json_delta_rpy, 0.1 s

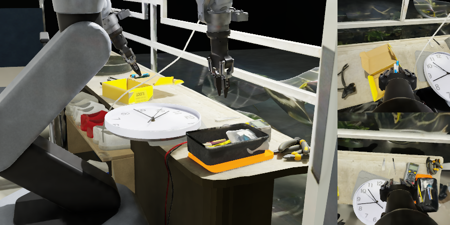R 394 -93 119, 11 2 -99, 22 -98 1, 31. L 231 336 101, 49 -9 -87, -2 -100 9, 22. Camera -113 -1312 444, 26 92 -28, 96 -27 0

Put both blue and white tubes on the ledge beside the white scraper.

{"left": {"position": {"x": 12.7, "y": -4.5, "z": 6.3}, "rotation": {"roll": -0.2, "pitch": 0.1, "yaw": -3.2}, "grip": 0.18}}
